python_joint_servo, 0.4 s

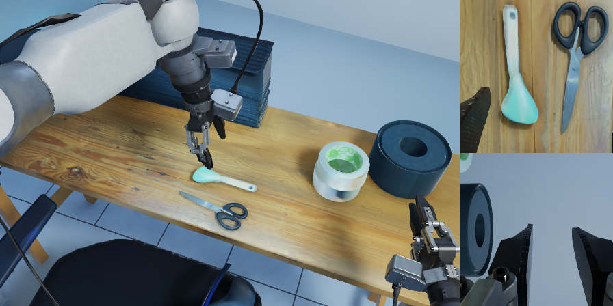R joints -4 20 -44 121 -13 -29 8, 603 -151 202, 94 34 0, 0 0 100, 27. L joints 120 66 -69 -51 -62 13 79, 630 219 151, 2 -21 -98, -100 -8 0, 78. Camera 122 -6 785, 61 24 -75, 36 -93 0
right.servo_j([-0.078, 0.347, -0.768, 2.104, -0.233, -0.501, 0.136])
right.gripper.move(0.027)
left.servo_j([2.100, 1.152, -1.196, -0.898, -1.074, 0.226, 1.376])
left.gripper.move(0.078)

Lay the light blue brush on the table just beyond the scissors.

right.gripper.move(0.028)
left.servo_j([2.086, 1.148, -1.193, -0.916, -1.071, 0.232, 1.374])
left.gripper.move(0.080)
